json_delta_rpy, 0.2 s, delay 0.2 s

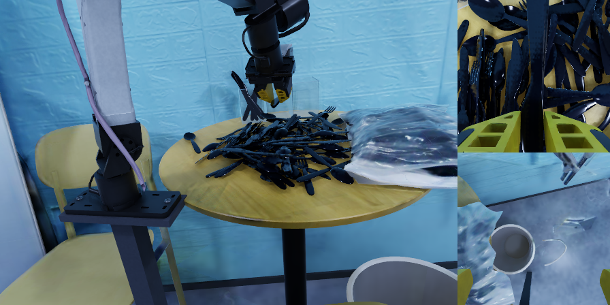R 276 -374 313, 50 0 -87, 1 -100 1, 94. L 299 90 107, 44 -5 -90, -14 -99 -1, 15. Camera -416 -4 283, 88 27 -38, 25 -96 -12

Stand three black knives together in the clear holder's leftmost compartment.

{"left": {"position": {"x": 14.3, "y": 6.9, "z": 16.5}, "rotation": {"roll": 7.6, "pitch": 0.4, "yaw": -7.8}, "grip": 0.12}}
